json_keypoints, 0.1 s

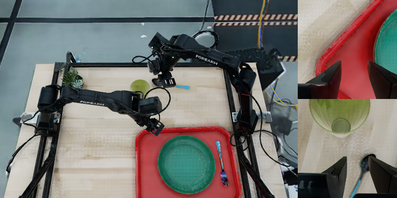R 193 -51 185, -2 37 -93, 96 26 8, 26. L -17 -23 120, -7 -41 -91, -65 -67 36, 31. Camera -327 -13 1060, 42 0 -91, 0 -100 0
{"right": {"points": [194.9, -94.5, 296.6, 170.4, -56.7, 183.0, 214.7, -44.6, 186.8]}, "left": {"points": [-8.0, 26.2, 229.1, -32.9, -40.1, 129.0, -0.1, -6.0, 111.0]}}

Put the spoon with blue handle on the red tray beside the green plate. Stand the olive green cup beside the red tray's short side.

{"right": {"points": [227.0, -99.0, 266.7, 203.4, -77.9, 148.5, 250.5, -78.0, 148.5]}, "left": {"points": [23.6, 44.4, 264.7, 13.1, -17.6, 159.3, 51.8, 13.6, 149.3]}}
